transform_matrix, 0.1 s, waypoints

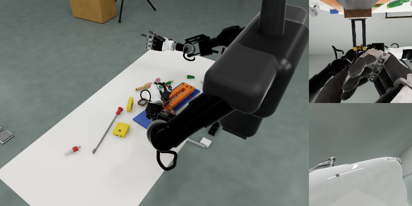R 633 -197 269, 58 47 67, 82 -33 -47, 96, tips -34 81 226, -22 195 195, -40 120 158, -60 125 150, -80 130 142. L 374 -15 139, -7 -100 4, 100 -7 4, 39, tips 36 116 224, 31 172 207, 41 123 159, 61 128 151, 82 134 144. Camera -118 796 841, 43 -62 -65, -82 -57 0
right matrix: 0.000 0.818 0.575 0.633 -0.823 -0.327 0.465 -0.197 0.568 -0.473 0.673 0.269; gripper: 0.096; thumb: -0.034 0.081 0.226; index: -0.022 0.195 0.195; middle: -0.040 0.120 0.158; ring: -0.060 0.125 0.150; little: -0.080 0.130 0.142
left matrix: 0.034 0.997 -0.069 0.374 -0.045 -0.067 -0.997 -0.015 -0.998 0.037 0.043 0.139; gripper: 0.039; thumb: 0.036 0.116 0.224; index: 0.031 0.172 0.207; middle: 0.041 0.123 0.159; ring: 0.061 0.128 0.151; little: 0.082 0.134 0.144

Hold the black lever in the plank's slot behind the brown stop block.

left matrix: 0.024 0.997 -0.073 0.374 -0.042 -0.072 -0.997 -0.016 -0.999 0.027 0.040 0.135; gripper: 0.000; index: 0.031 0.171 0.207
